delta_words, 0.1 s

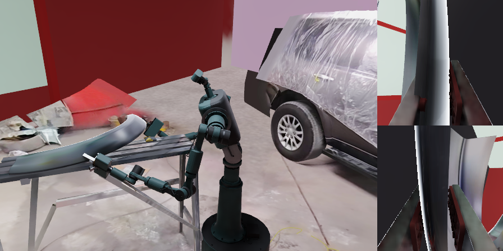R -339 683 1977, -73 -67 -16, -59 73 -35, 15. L -551 677 1369, -88 -43 19, 30 -82 -48, 10. Base. Head -4 55. Camera 1706, 0 34 94, 100 0 0

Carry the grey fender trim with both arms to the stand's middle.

R left 25 down 11 near 12 cw 1 close 15 L left 29 down 11 near 10 tipaway 0 close 10 B500500500 E501499
